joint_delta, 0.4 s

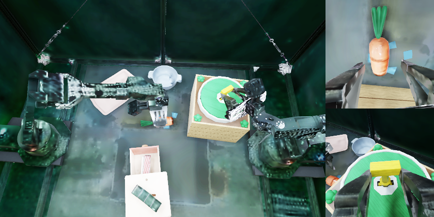R joints 5 -45 61 -76 58 98, 149 -238 247, 76 54 -36, 57 -82 -1, 43. L joints 15 30 -10 0 69 -177, 117 -2 74, 1 1 -100, 99 17 1, 59. Camera -232 -27 927, 41 2 -91, 5 -100 1

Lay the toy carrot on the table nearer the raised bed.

R504504514491501520457 L500500500500500500501
